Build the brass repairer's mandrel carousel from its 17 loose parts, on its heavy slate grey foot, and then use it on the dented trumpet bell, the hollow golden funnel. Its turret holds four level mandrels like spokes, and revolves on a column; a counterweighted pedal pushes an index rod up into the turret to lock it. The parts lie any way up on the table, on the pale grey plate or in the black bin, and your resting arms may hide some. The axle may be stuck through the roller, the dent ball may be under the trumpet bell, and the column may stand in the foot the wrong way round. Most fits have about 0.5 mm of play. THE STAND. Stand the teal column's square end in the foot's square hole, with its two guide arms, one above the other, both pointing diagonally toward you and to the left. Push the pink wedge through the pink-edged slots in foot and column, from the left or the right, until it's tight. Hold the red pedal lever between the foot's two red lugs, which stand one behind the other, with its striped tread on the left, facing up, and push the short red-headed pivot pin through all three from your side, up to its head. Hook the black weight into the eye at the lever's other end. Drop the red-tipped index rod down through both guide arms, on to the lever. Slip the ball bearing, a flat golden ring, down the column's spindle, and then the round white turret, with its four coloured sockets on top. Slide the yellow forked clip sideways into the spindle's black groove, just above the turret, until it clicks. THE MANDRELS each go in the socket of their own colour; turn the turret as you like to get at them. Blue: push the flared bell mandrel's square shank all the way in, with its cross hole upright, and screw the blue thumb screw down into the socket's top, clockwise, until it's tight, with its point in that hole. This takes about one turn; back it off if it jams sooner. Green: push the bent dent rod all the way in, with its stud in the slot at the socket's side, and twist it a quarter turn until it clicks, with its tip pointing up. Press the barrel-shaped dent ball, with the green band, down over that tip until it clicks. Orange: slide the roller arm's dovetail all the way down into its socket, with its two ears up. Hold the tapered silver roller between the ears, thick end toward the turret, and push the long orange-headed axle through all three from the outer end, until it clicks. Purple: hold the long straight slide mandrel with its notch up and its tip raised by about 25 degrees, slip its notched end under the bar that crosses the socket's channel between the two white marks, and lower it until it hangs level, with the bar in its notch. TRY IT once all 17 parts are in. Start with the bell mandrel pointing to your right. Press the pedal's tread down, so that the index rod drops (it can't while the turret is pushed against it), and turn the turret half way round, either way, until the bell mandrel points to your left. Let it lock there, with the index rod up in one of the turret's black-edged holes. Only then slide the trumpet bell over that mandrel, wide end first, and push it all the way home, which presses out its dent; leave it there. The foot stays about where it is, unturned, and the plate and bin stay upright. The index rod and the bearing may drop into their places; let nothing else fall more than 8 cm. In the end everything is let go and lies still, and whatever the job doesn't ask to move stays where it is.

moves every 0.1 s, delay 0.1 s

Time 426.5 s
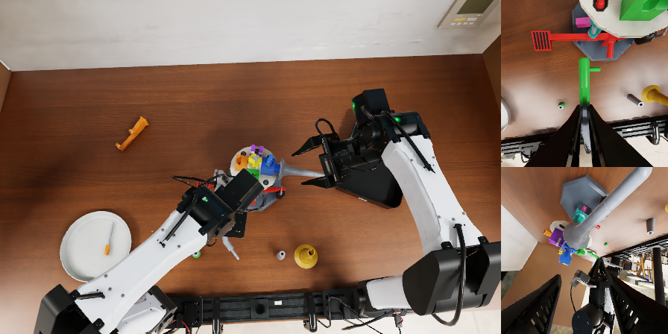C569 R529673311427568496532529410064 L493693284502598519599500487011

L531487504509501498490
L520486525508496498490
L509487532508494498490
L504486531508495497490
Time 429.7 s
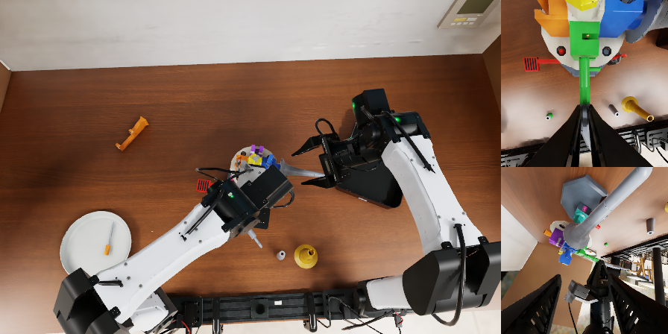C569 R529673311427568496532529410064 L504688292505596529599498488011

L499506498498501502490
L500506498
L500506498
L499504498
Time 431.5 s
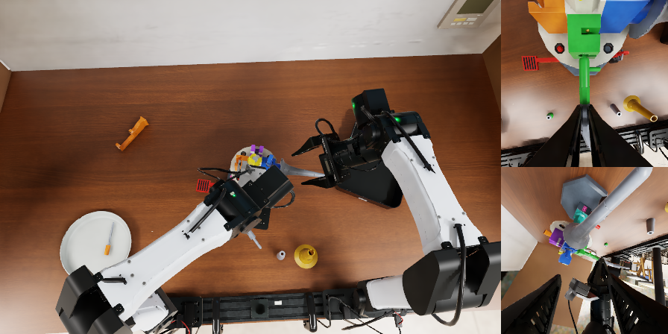C569 R529673311427568496532529410064 L504689291504596528599500487011

hold
hold
L500500500
L500502500
L501501499
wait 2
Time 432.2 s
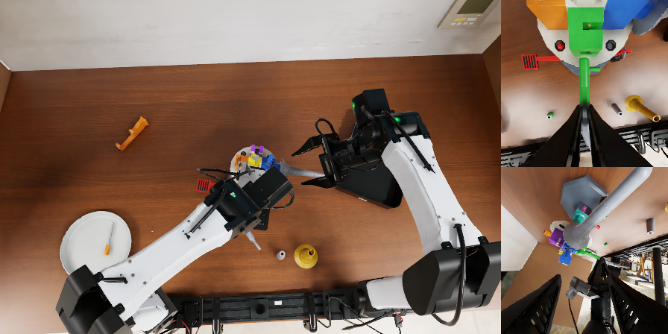C569 R529673311427568496532529410064 L503690291503596527599500487011

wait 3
L501499502
L501499503
L501499505
L501500506
L502500508
L502500509
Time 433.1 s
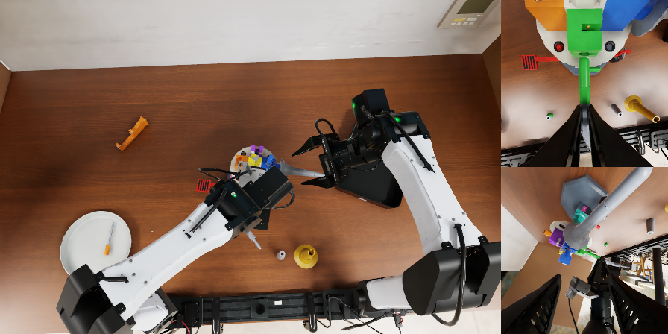C569 R529673311427568496532529410064 L504690291504596527599500487011

L502498508
L503496506
L503495506
L504495506
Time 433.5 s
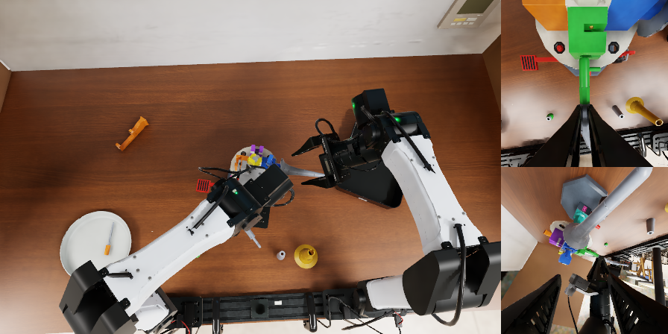C569 R529673311427568496532529410064 L503691292503596526599501488011

L504495506
L503495505
L503494505
L503494504
L502495504
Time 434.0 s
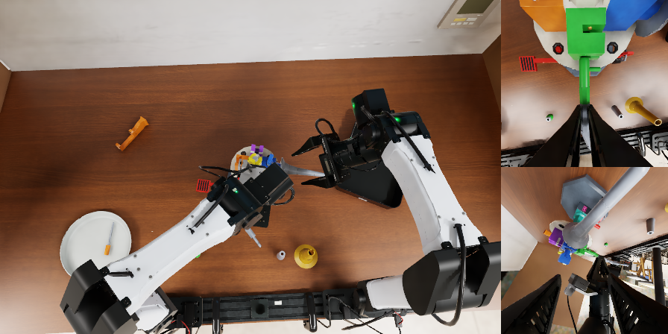C569 R529673311427568496532529410064 L504691293504596526599500487011

L500497503
L499498503
L499498502
L499498502
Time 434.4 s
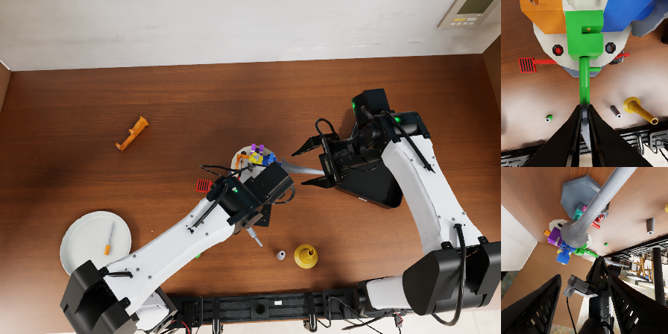C569 R529673311427568496532529410064 L504690293504596526599499486011

L499498502
L499499502
L499499502
L499499502
L499499502
L499499502
L499499502
L499499502
L500498502
L500497501
L500497501
hold
L500500499
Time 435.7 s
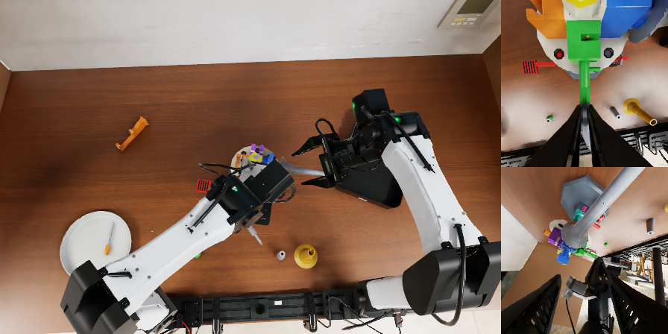C569 R529673311427568496532529410064 L504689294504596528599499487011

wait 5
L500499500498500501490
L501498501497500502490
L502498505
L502499507
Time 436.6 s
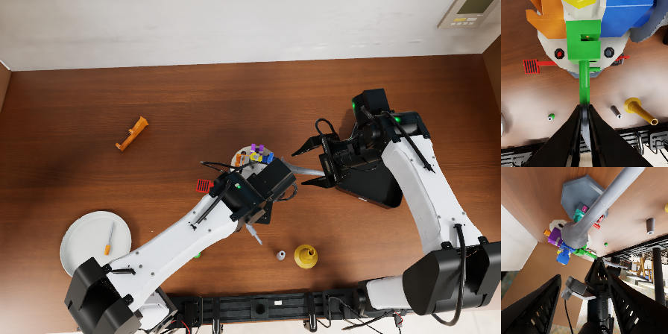C569 R529673311427568496532529410064 L504689294502597526599502487011

L502499510
L502499510
L502499508
L502499507
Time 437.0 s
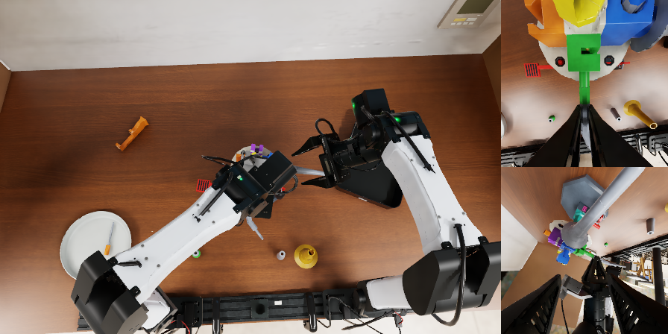C569 R529673311427568496532529410064 L505689297501597525599502487011

L502499508
L503499508
L503499509
L503499509
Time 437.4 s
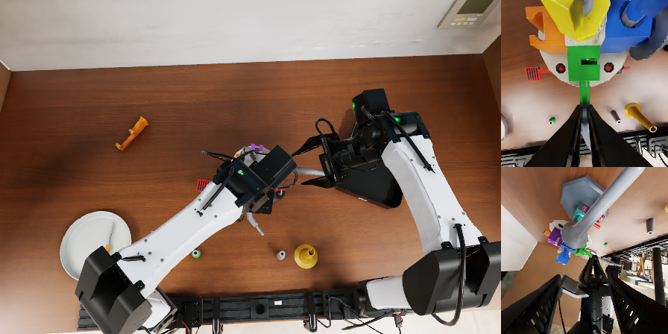C569 R529673311427568496532529410064 L505689299501597525599502487011

L502499507
L502499504
L502499503
L502499503
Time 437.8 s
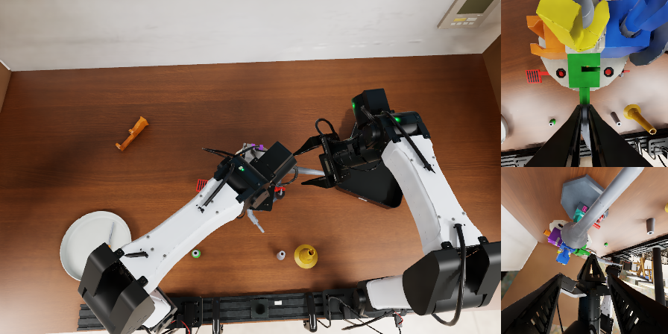C569 R529673311427568496532529410064 L505689300501597525599502487011

L502499503
L502499503
L502499503
L502499502
L501500502
L501500502
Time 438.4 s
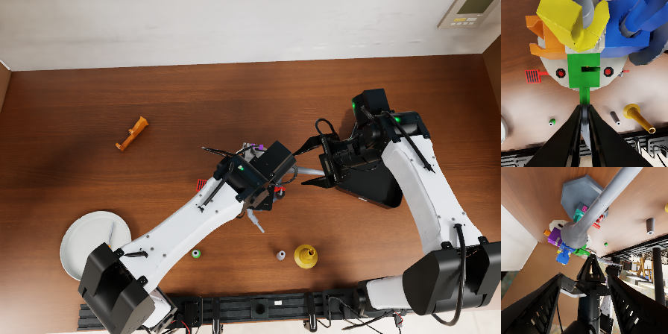C569 R529673311427568496532529410064 L505689300502597524599501487011

L501500502
L501500502
L501500502
L501500502
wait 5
L501499501500500493490
L500499500499500486490
L500499499498500481490
L498499496497501479490
L498499492497502479490
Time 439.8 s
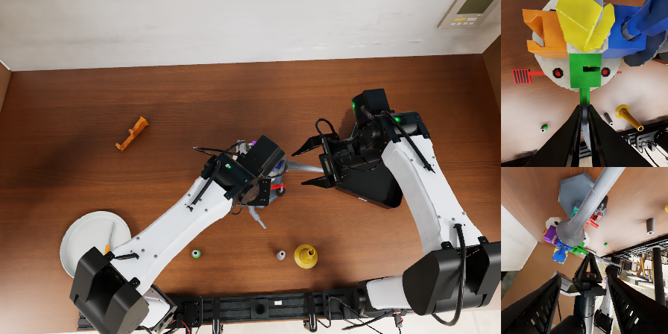C569 R529673311427568496532529410064 L506689302516596523598487488011

L498499491497502478490
L498499491496501478490
L499499491496501478490
L499499491496501478490
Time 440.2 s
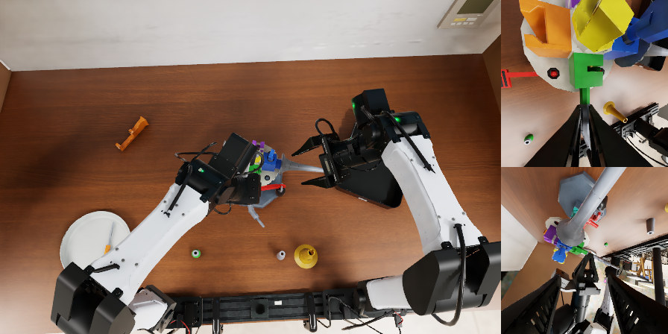C569 R529673311427568496532529410064 L506689303538590521593464489011

L499499491496501478490
L499499491496501478490
L499499491496501478490
L499499491496501477490
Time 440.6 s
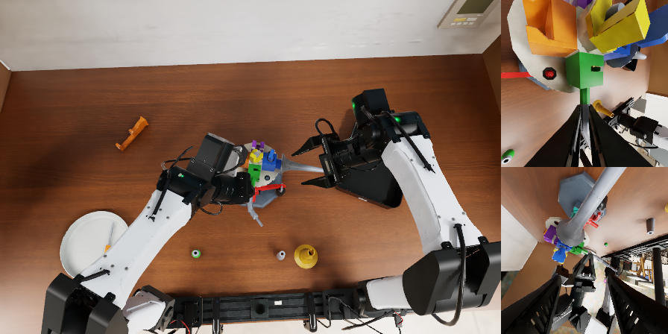C569 R529673311427568496532529410064 L506688303558580518582443490011

L499498491496501477490
L499498491497501484490
L499498490497500491490
L499498491498500495490
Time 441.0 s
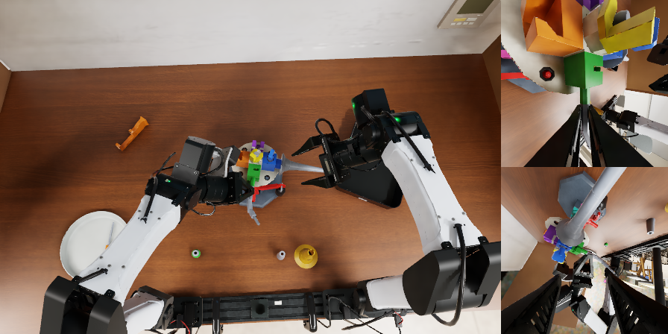C569 R529673311427568496532529410064 L505688303572567517569428491011

L499498491498500496490
L499498491498500497490
L499498491498500497490
L499498492498500497490
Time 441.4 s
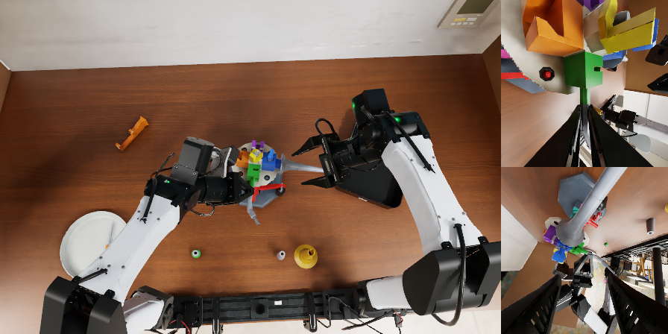C569 R529673311427568496532529410064 L505688303573567517568427492011

L500499492
L501499493
L501499493
L501499494
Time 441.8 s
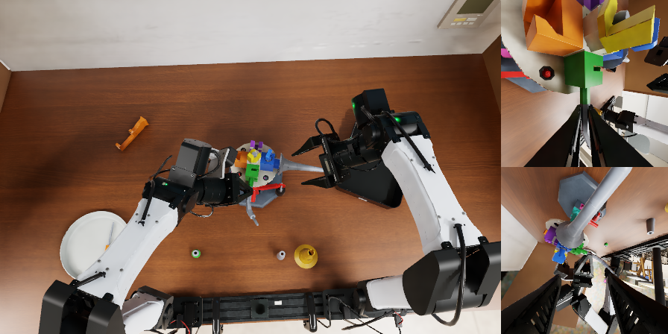C569 R529673311427568496532529410064 L504688303573566518568427492011

L501499495
L502499495
L502499496
L502499497
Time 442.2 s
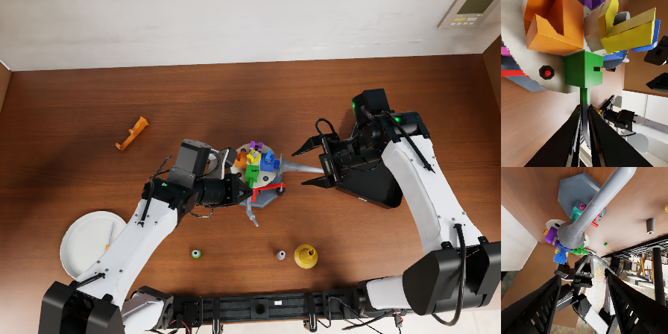C569 R529673311427568496532529410064 L504688302574565518567426493011

L502499497
L502499497
L502499497
L502499498
L502499498
L502499498
L502499498
L502499498
L501499498
L501499499
L501499499
L501499499
L501499499
L501499499500500500516
L500499500500500500516
L500500500500500500512
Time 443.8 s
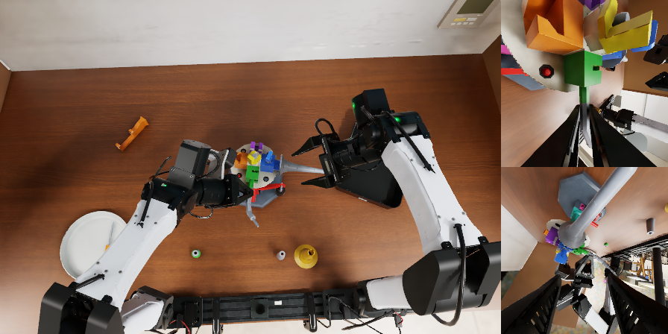C569 R529673311427568496532529410064 L505686301575564517566425492020

L497510505499498504500
L496515506499499510500
L497515505500500515500
L497510508503500519500
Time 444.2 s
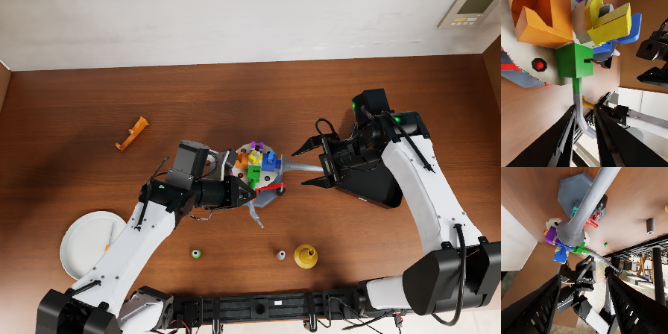C569 R529673311427568496532529410064 L505686299575564514566425493026

L499504511507500522500
L497505512508499525500
L496507513508498527500
L494508513509498528500
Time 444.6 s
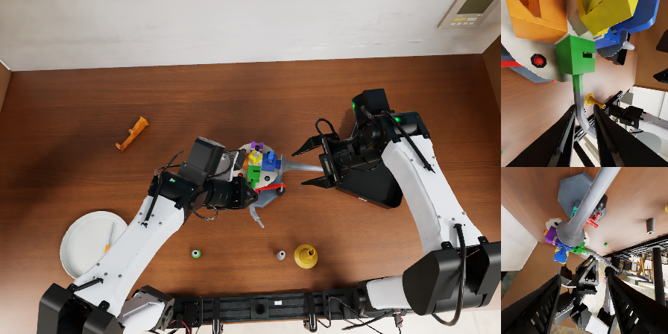C569 R529673311427568496532529410064 L506686298562577513578438490026

L494508514509498529500
L493507514509497528500
L492506515509496527500
L491505515509496525500
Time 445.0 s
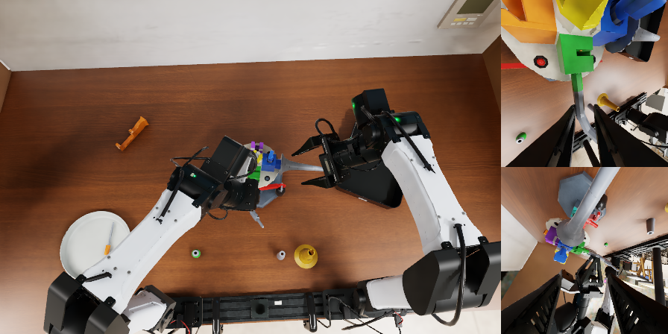C569 R529673311427568496532529410064 L507687298542589515590460485026

L492505515508496523500
L492504514508496520500
L493504513508496518500
L493502512507496516500
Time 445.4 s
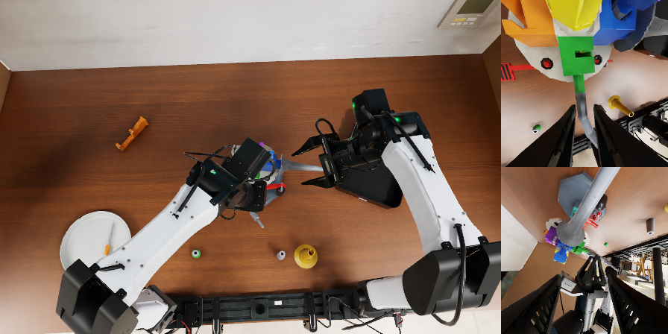C569 R529673311427568496532529410064 L507689298525595518596478484026

L494502512506496515500
L495502512506496512500
L496502511506497509500
L496501510505497507500
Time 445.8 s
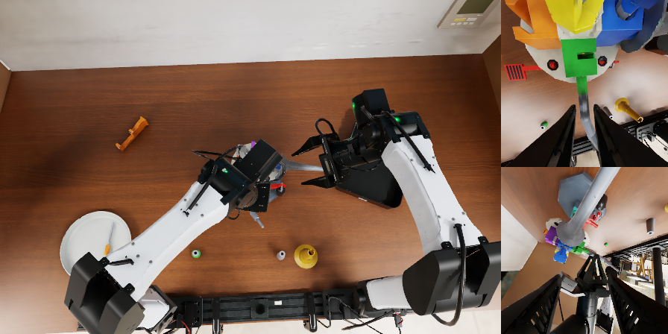C569 R529673311427568496532529410064 L506689299516597520598488484026

L496501509504498506500
L497501509504498505500
L497502508503498505500
L497502507503499504500
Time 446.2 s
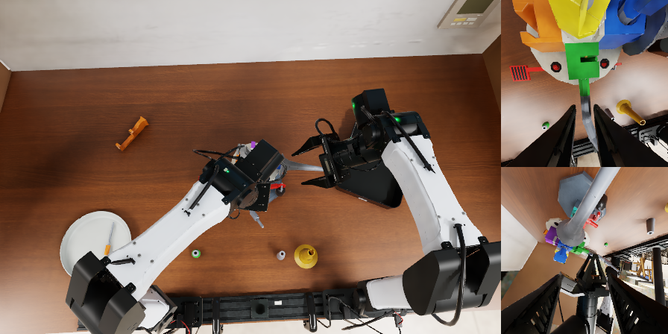C569 R529673311427568496532529410064 L506689300513597522598490485026

L498501505502499503500
L499500503
hold
hold
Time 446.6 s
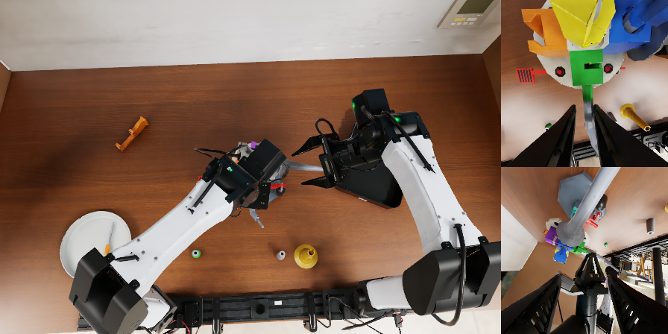C569 R529673311427568496532529410064 L505690301510596524599494486026

hold
hold
L502501500501499502500
L503501501503497505500
L503502502504495507500
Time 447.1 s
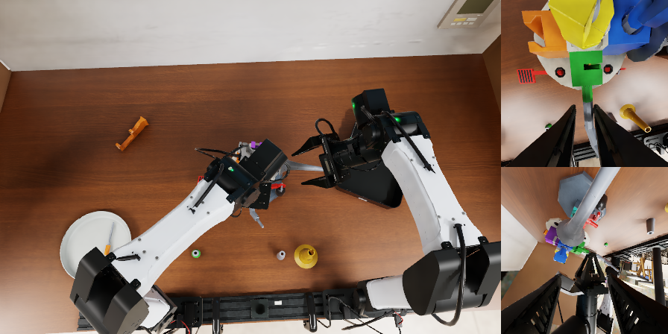C569 R529673311427568496532529410064 L506690301508596525599495486026

L501502503504494508500
L498501504503495506500
L498500504503496503500
L497499503502497501500
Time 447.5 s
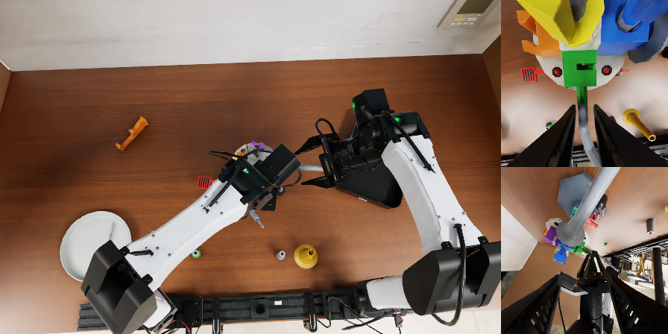C569 R529673311427568496532529410064 L507691302501596528599502489026

L498499502
hold
hold
hold
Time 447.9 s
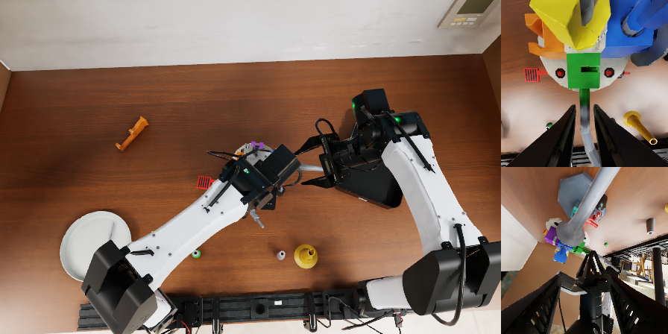C569 R529673311427568496532529410064 L506691302499596529600503491026

L500500500500500500474
L500500500500500500474
L500500500500500500489
L500500500500500500489
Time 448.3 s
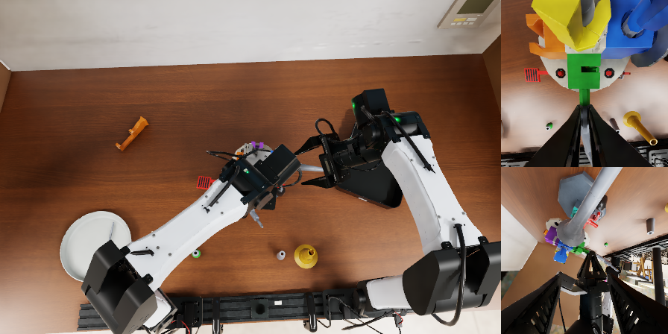C569 R529673311427568496532529410064 L506691302499596529600503491011

L500500500500500500489
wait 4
L500500501499500492490
L499499501499500484490
L500500499497501478490
L499500498497502476490
L500500498497502476490
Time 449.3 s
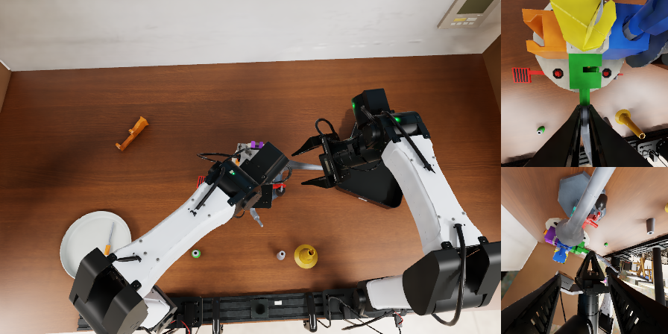C569 R529673311427568496532529410064 L507690302514595528599488493011

L500500497497502476490
L500500497497502475490
L500500497497502475490
L500500497497502475490
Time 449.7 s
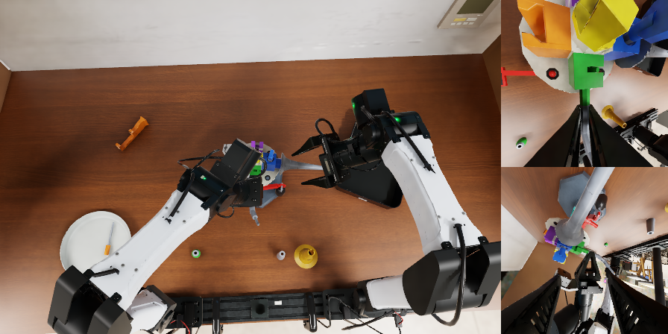C569 R529673311427568496532529410064 L507690302538589525592463493011

L500499497497502475490
L500499497497502475490
L500499497497502475490
L500499497497502475490
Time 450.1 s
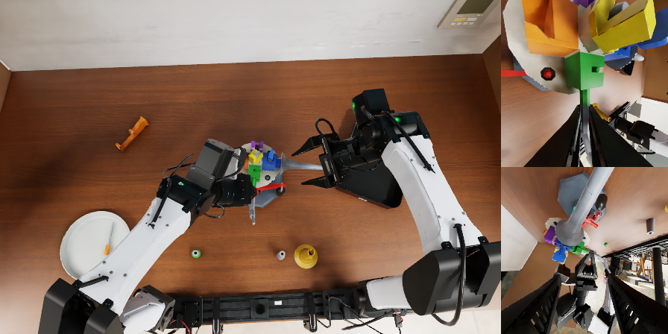C569 R529673311427568496532529410064 L507689303560577522579439494011

L500499497497502475490
L500500497498502482490
L500500497499501490490
L499500497499500495490
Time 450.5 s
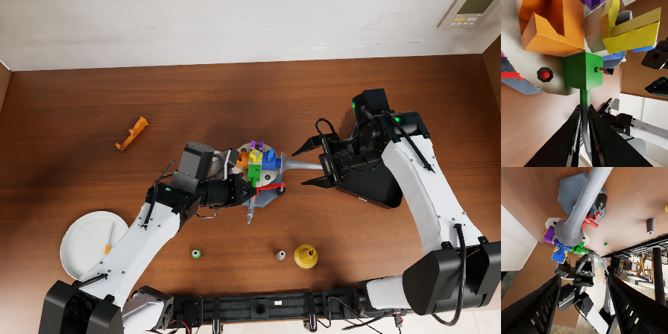C569 R529673311427568496532529410064 L507688303575563521565424495011

L499501498499500496490
L499501498500500497490
L499501498500500497490
L499501498500500497490
L499500498
